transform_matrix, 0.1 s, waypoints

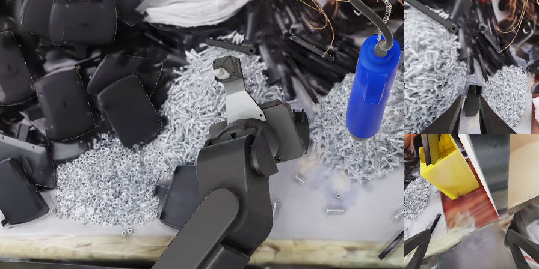R 441 -238 65, 77 0 -63, -33 -86 -39, 99. L 631 39 58, 57 -25 -79, 14 -91 39, 21. Camera 306 11 1139, 27 11 -96, 3 -99 -10
right matrix: 0.543 -0.326 0.774 0.441 -0.509 -0.861 -0.005 -0.238 0.668 -0.392 -0.633 0.065; gripper: 0.099
left matrix: 0.813 0.141 0.565 0.631 0.334 -0.908 -0.252 0.039 0.478 0.394 -0.785 0.058; gripper: 0.021

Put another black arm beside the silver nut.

right matrix: 0.543 -0.326 0.774 0.440 -0.509 -0.861 -0.005 -0.238 0.668 -0.391 -0.633 0.063
left matrix: 0.752 0.324 0.574 0.676 0.497 -0.851 -0.171 0.029 0.433 0.414 -0.801 0.053; gripper: 0.022
